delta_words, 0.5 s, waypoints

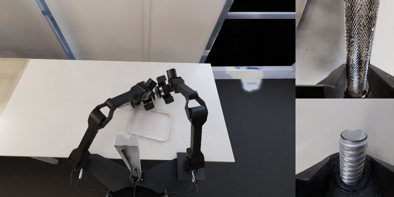R 104 928 596, -39 86 33, 35 47 -81, 49. L 13 929 556, 16 88 44, -36 -37 86, 20. Camera 985, 2 86 50, 100 -2 0

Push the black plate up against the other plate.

R left 14 down 4 near 7 tipaway 0 L up 1 close 18
